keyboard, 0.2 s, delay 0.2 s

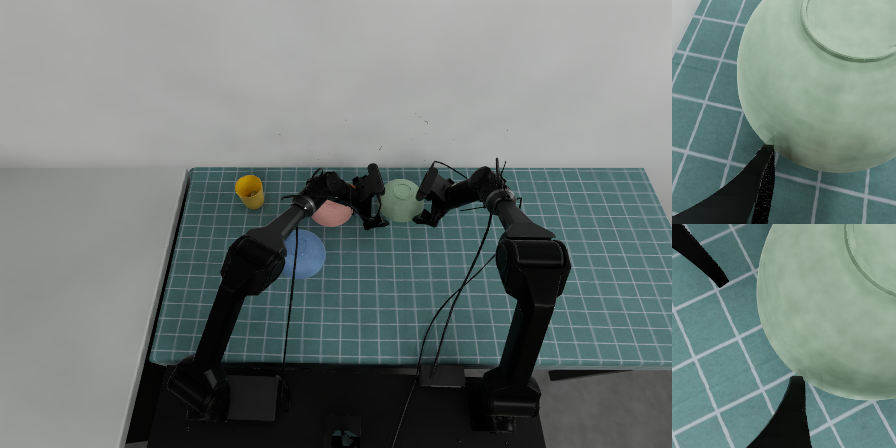R 233 875 506, -44 87 22, 46 0 89, 77. L 113 878 511, 67 73 13, 20 -1 -98, 99. Camera 947, -1 89 46, 100 1 0

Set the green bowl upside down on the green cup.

R> f1 x1 L> f1 x1
